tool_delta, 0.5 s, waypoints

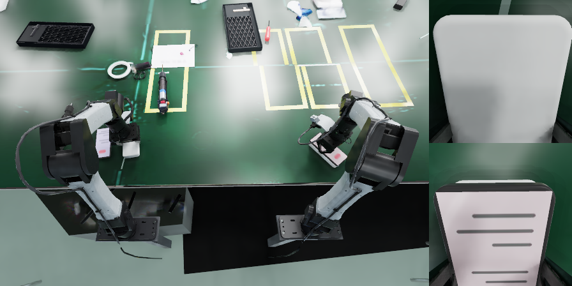R 413 813 405, 0 100 -2, 80 1 61, 64. L -359 832 443, -1 100 6, 98 0 17, 62. Camera 848, -2 89 46, 100 2 0

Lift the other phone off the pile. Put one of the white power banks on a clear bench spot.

R535484426502513521487 L504551431497507529487
